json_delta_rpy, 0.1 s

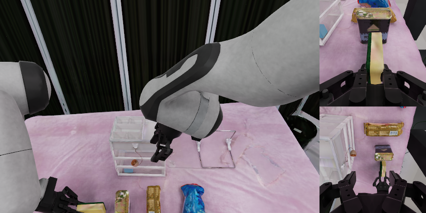R 386 47 319, 0 43 -90, -100 0 0, 62. L 325 325 63, 1 -78 -62, -100 -1 1, 19. Camera -80 48 940, 73 -3 -68, -5 -100 -1

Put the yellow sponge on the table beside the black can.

{"left": {"position": {"x": -0.9, "y": 0.0, "z": -7.2}, "rotation": {"roll": -0.3, "pitch": 0.1, "yaw": 0.0}, "grip": 0.00}}
